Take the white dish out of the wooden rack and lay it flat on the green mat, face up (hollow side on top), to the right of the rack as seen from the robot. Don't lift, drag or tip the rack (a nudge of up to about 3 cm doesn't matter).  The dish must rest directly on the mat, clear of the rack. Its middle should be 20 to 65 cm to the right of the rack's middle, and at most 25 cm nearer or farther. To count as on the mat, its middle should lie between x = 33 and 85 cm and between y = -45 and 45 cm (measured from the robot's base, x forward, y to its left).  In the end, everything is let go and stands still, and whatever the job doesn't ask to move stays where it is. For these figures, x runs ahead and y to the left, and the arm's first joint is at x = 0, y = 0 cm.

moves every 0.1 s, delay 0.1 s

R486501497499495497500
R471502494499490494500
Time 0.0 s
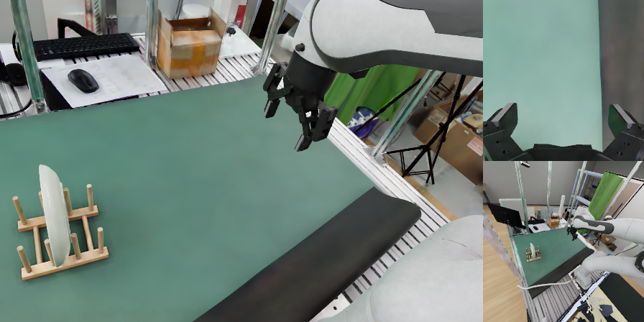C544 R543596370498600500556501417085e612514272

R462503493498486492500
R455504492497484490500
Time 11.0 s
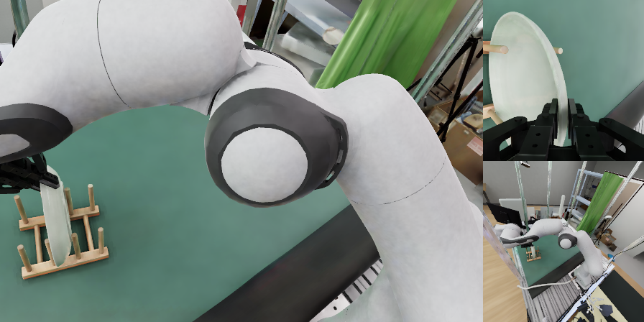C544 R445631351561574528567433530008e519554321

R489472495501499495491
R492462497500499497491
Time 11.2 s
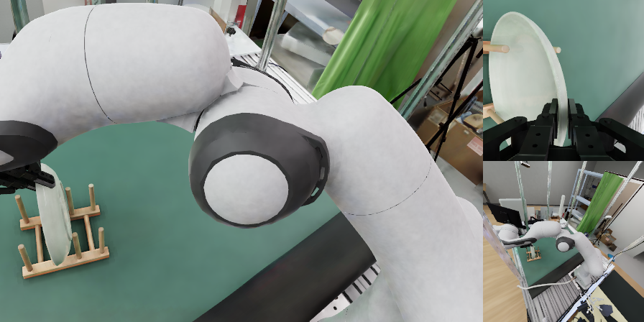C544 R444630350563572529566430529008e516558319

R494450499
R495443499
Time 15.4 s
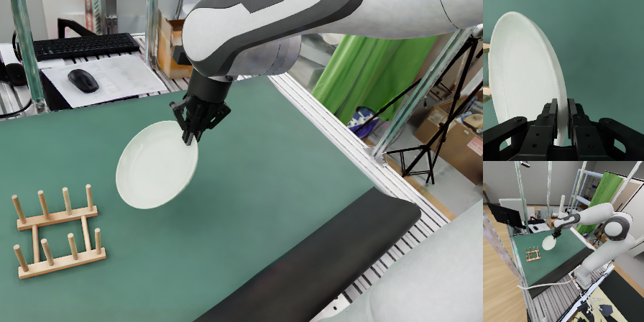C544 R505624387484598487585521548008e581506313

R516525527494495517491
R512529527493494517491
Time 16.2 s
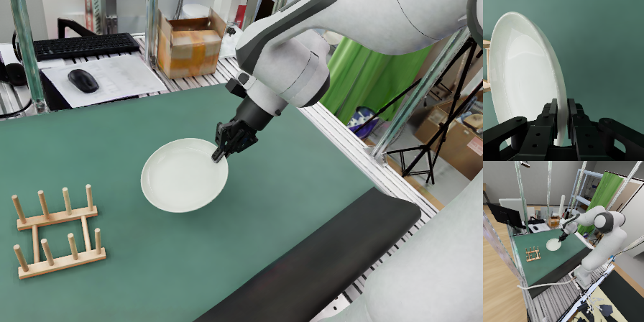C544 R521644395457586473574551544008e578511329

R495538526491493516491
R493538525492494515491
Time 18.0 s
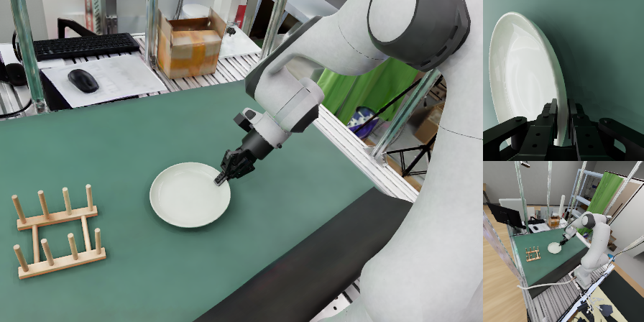C544 R526669400446575461563566540008e573527355

R486501511501497504491
R486501511501497504491
R486501510501497504491
R487501510501497504491
R487501510501497504491
R487501511501497504491
R487501511501497504491
R487501511501497504491
R487501511501497504491
R487501511501497504491
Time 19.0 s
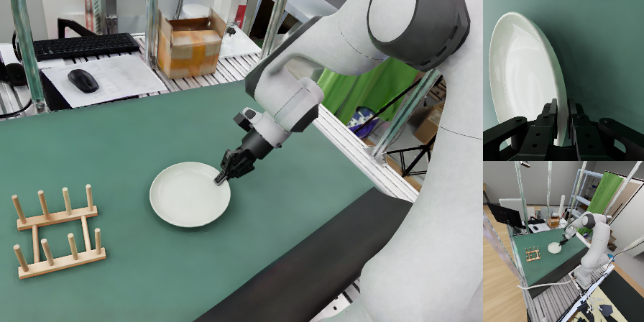C544 R525669401446575461563566540008e573527355

R488501509501498504491
R490501507500498503491
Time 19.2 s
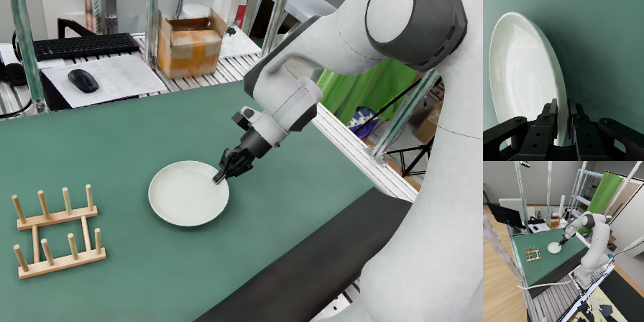C544 R524669402446575462562567542008e573528356

R494500503
R497499501
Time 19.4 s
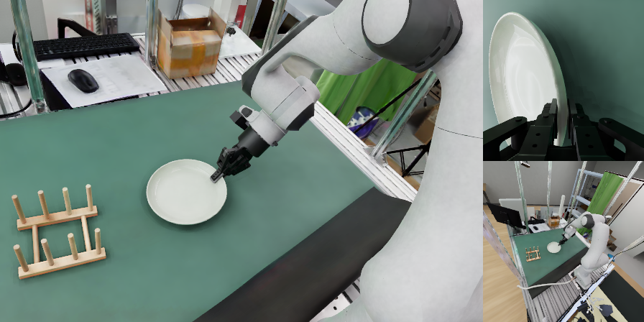C544 R523670403445574462561567543008e572529356

R498499500
R498498500
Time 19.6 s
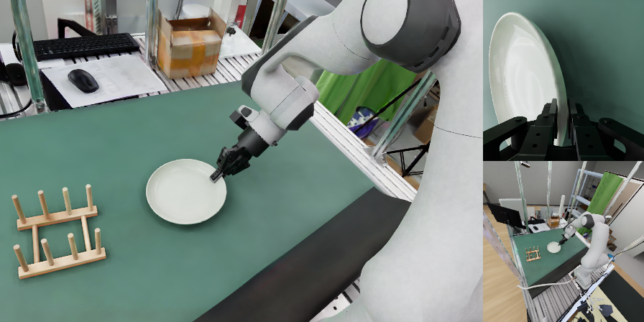C544 R523670403445574461560567543008e572529357

R498498500
R498498500
R498498500
R498498500
R498498500
hold
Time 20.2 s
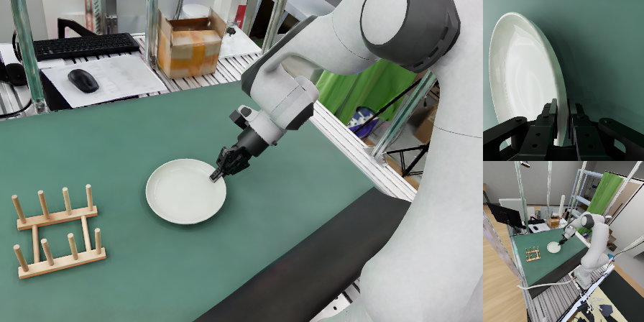C544 R522670403445574461560568543008e572529357

hold
hold
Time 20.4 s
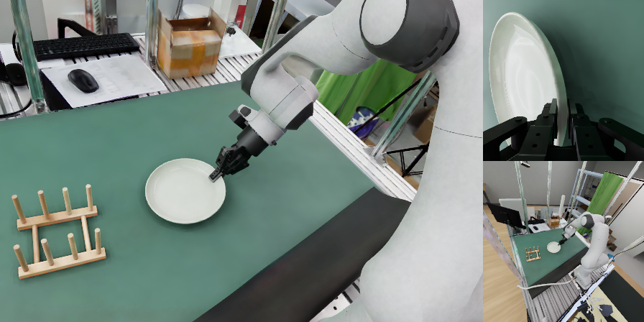C544 R522670403445573461560568543008e572529357

hold
hold
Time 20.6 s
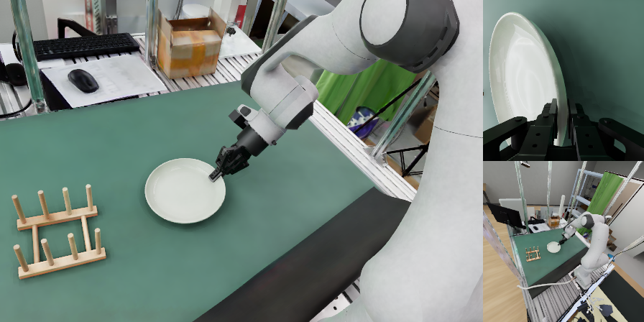C544 R522669403444573461560568542008e572529357

hold
R501500500500501500525
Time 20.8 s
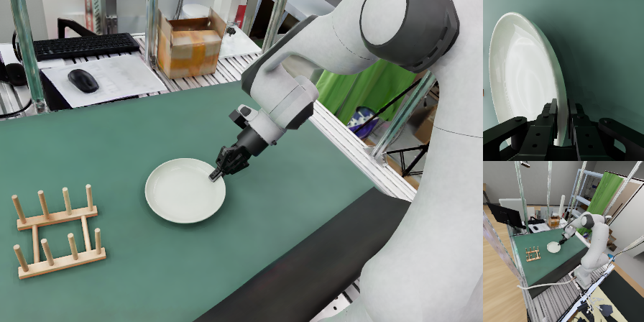C544 R522669403444573461560568542008e572529357

R500500499500500500525
R500500499500500500525
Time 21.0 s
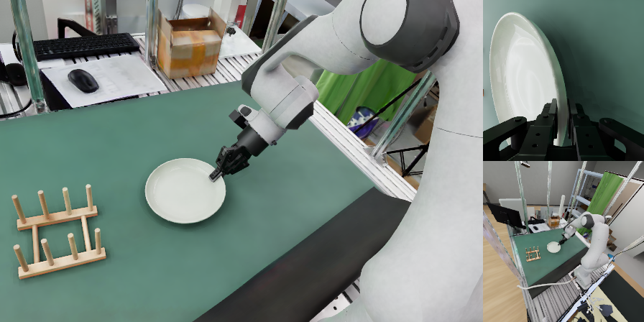C544 R522669403444573460559569542018e572529357

R501501500500500500516
R501502500501500499507
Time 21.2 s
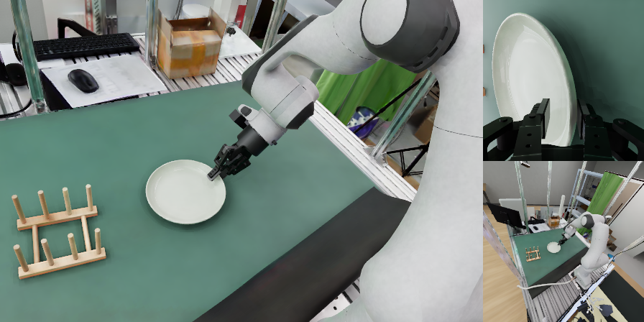C544 R522669403444572460559569542030e573529357

R501502500
R501502500
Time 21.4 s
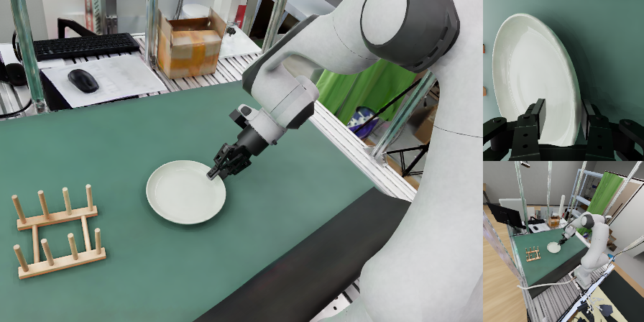C544 R522669403444572460559569542034e573529357

R501502500
R501502500
R501502500
R501502500
R501502500
R512488507
R523473515
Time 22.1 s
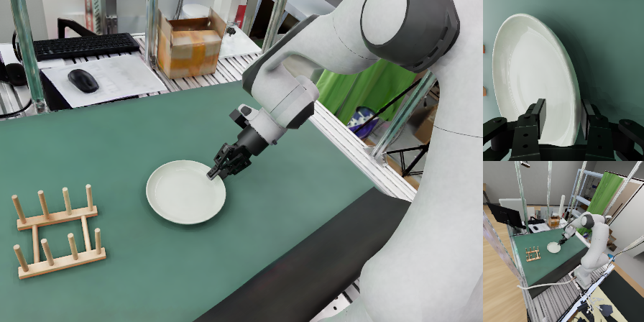C544 R522669403444572460559569542033e573529357

R529451519501500499540
R530432519499501500540
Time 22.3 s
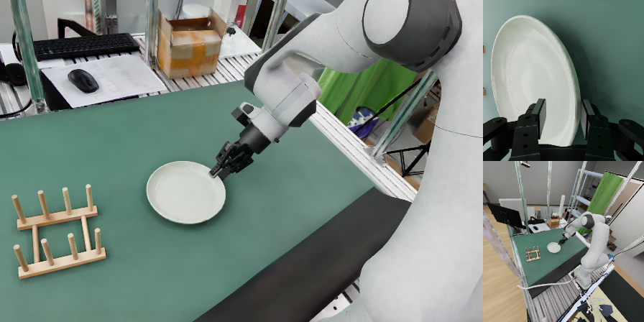C544 R525665406444573461559568544036e574527355

R522443511498501500540
R514461503498501499540
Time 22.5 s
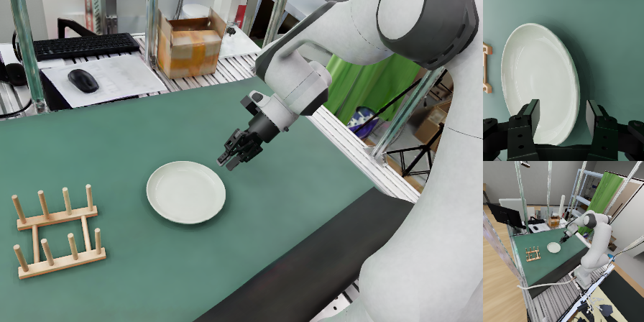C544 R529655410443573462559568544053e577524352

R508483495498500498532
R505497490497500498523
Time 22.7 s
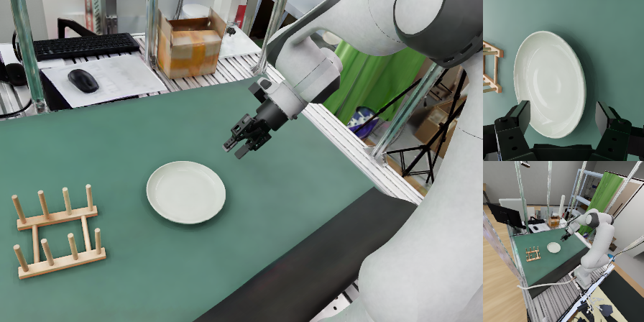C544 R530651412443573463559568544070e578522350

R505502489496500498515
R504502490496500498506
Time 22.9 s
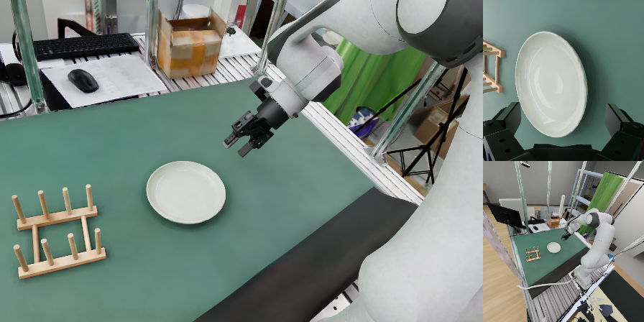C544 R530651411443573463559568544085e579521350

R504501492497500498500
R504500493497500498500
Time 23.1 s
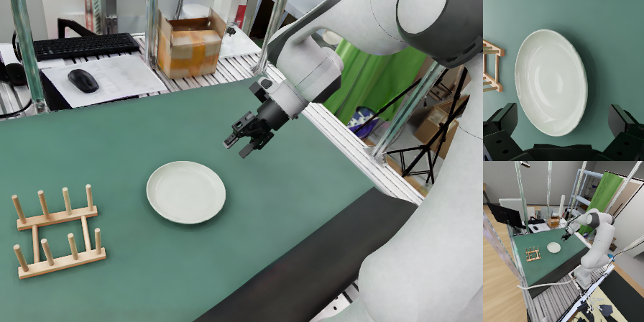C544 R530651411443573463559568544085e579521350

R504500493497500498500
R504500493497500498500
R504500493497500498500
R504500493497500498500
R503500494
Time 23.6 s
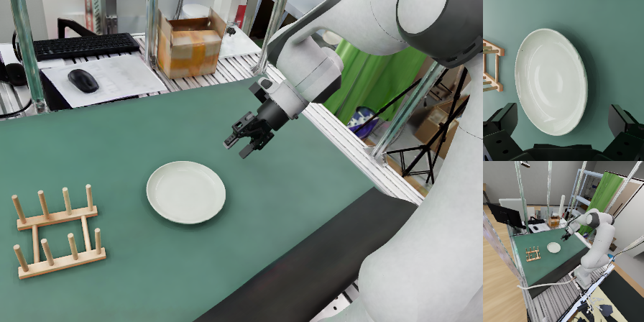C544 R530651410443573462559568543085e579521350

R503499495
R502499497
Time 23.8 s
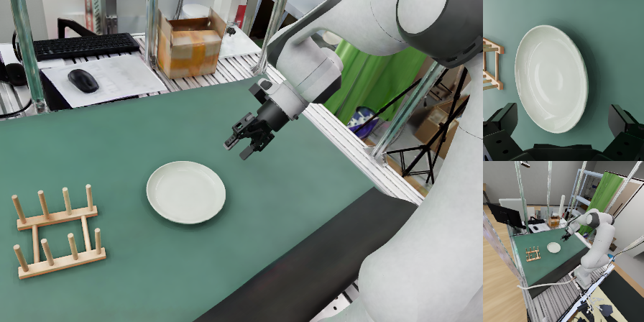C544 R531651410444573461560568542085e579521350

R501498499
R501498499
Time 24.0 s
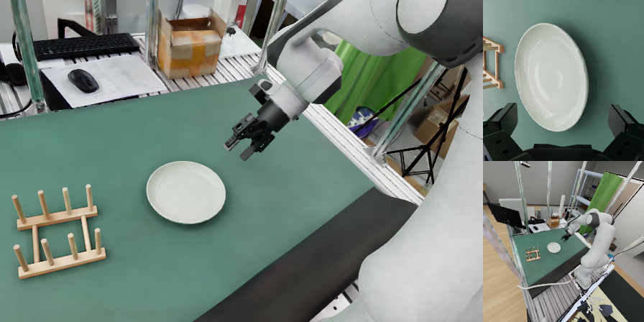C544 R531652409444573461560568542085e579521350

hold
hold
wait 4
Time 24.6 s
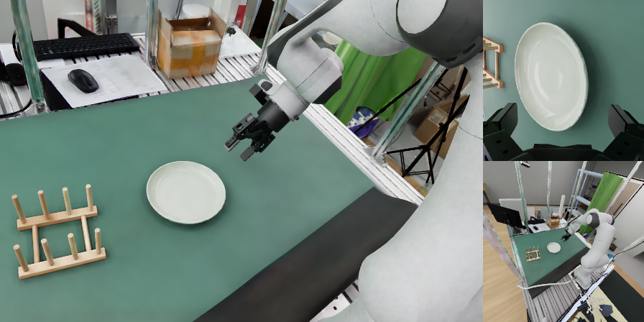C544 R531651409444573461560568542085e579521349

hold
hold
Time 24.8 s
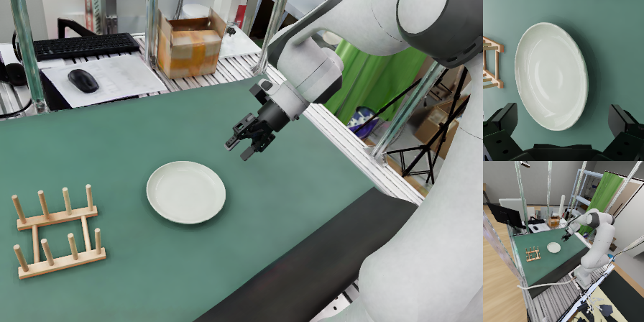C544 R531651409444573461560568542085e579521349

hold
hold
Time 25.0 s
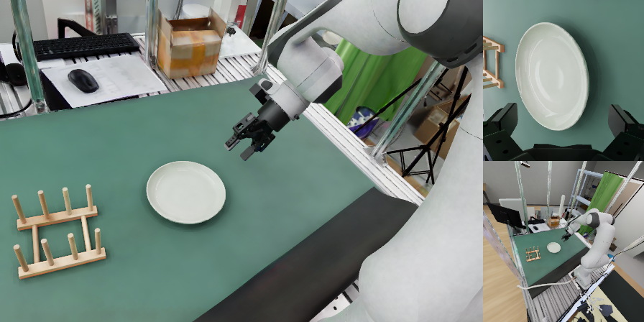C544 R531651409444573461560568542085e579521349

hold
hold
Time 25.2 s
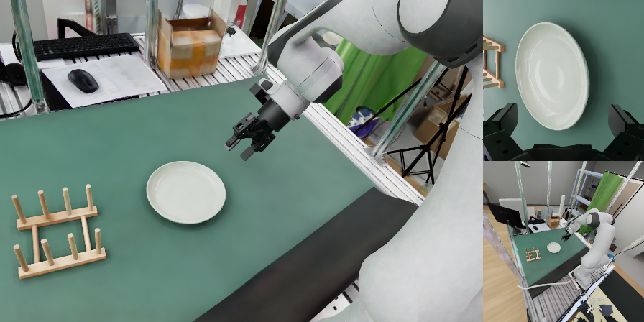C544 R531651409444573461560568542085e579521349

hold
hold
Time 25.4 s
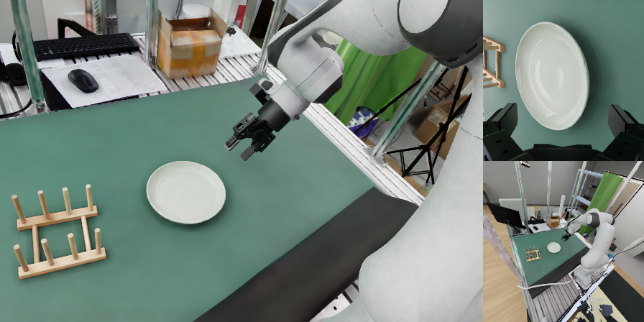C544 R531651409444573461560568542085e579521349

hold
hold
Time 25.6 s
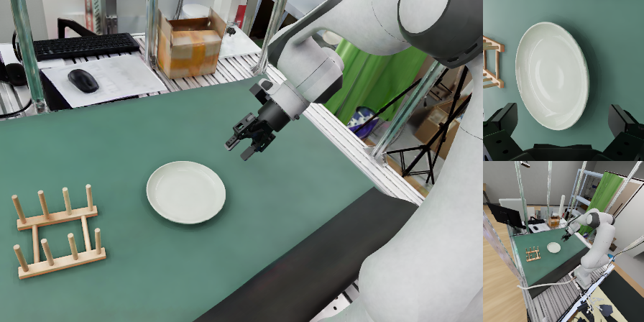C544 R531651409444573461560568542085e579521349

hold
hold
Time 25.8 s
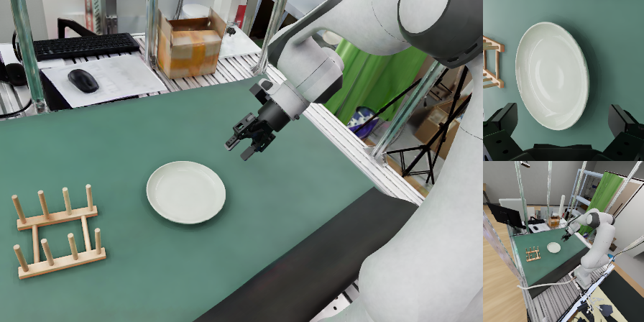C544 R531651409444573461560568542085e579521349

hold
hold
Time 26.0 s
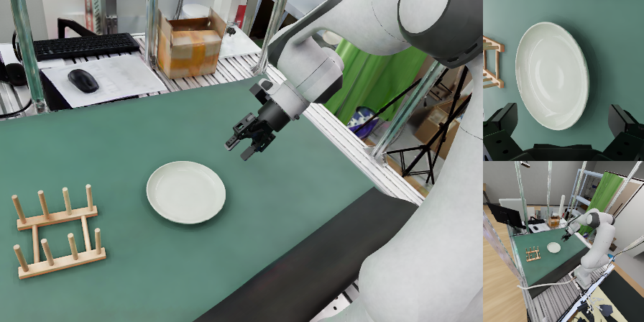C544 R531651409444573461560568542085e579521349

hold
hold
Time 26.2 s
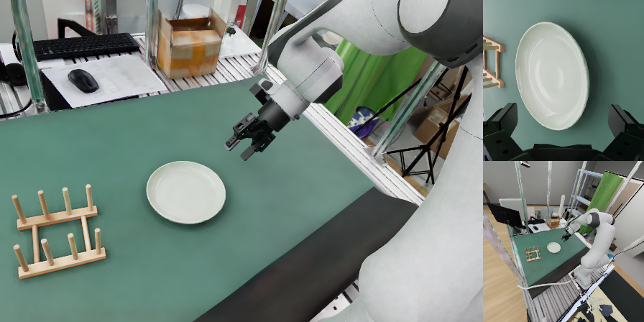C544 R531651409444573461560568542085e579521349

done
